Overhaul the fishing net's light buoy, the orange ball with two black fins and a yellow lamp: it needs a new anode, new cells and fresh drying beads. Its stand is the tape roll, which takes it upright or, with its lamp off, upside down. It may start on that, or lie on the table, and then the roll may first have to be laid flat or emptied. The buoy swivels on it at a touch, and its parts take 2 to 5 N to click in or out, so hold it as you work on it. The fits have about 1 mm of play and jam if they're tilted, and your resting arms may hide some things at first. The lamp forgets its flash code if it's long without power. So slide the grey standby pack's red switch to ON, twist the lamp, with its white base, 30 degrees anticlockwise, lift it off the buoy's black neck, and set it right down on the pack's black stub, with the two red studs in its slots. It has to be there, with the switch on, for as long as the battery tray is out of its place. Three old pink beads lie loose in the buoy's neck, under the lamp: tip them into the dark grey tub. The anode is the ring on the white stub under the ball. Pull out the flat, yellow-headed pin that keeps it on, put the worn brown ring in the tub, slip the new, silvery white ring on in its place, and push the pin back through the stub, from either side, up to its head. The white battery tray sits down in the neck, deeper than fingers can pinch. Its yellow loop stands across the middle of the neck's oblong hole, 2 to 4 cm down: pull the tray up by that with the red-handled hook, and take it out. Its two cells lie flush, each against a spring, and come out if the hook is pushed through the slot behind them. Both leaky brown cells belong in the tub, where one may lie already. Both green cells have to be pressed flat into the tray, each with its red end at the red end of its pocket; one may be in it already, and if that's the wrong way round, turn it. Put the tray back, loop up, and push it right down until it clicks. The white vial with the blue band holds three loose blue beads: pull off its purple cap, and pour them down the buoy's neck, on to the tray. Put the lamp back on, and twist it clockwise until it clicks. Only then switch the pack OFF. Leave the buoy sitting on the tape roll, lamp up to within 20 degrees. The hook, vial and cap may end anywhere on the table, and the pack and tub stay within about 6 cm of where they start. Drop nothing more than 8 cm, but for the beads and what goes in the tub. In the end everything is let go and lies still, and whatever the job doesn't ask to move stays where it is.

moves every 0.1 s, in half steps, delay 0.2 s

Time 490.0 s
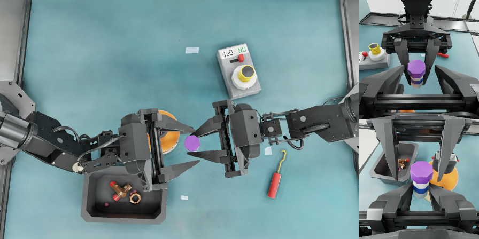C578 R511662273409538485483499599023 L514653272594531513513500401055

R496474486498498508490 L502500509
R495474488498498508490 L502498509
R496476486498498506490 L499502510
R494474486500496506490 L499502510
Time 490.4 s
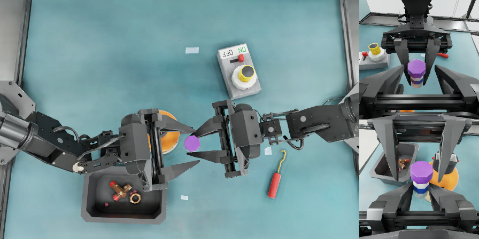C578 R511662273409538485483500599023 L514654272594531513513500401055

R496476484500496506490 L500500508
R494476486500496508490 L501500511
R494474486498496508490 L501500511
R496474486498496508490 L500502508
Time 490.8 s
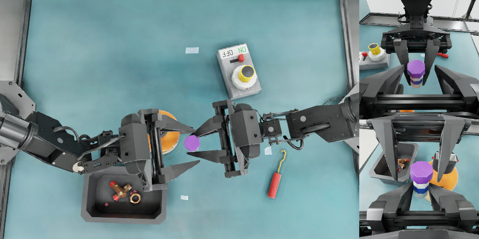C578 R511662273409538485483499599023 L514654272594530513513500401055

R496476486498498506490 L500500508
R496478486498498506490 L500500508
R496476486498498506490 L500500508
R496476486498496506490 L500502508
